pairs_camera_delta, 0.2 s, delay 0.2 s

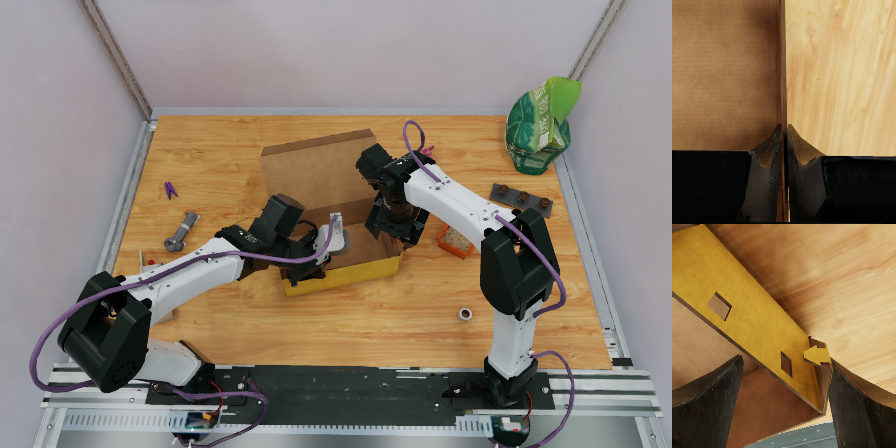R 123 34 978, 13 34 93, 89 38 -26, 66. L -29 105 940, 71 26 65, 17 83 -53, 3. Camera 956, -1 -50 -87

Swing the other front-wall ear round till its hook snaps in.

R: position x=-3 y=-6 z=+2 rotation rx=+0.4 ry=-1.0 rz=-0.9 grip=-10 | L: position x=+0 y=+2 z=+0 rotation rx=-0.7 ry=+0.0 rz=+0.1 grip=-3
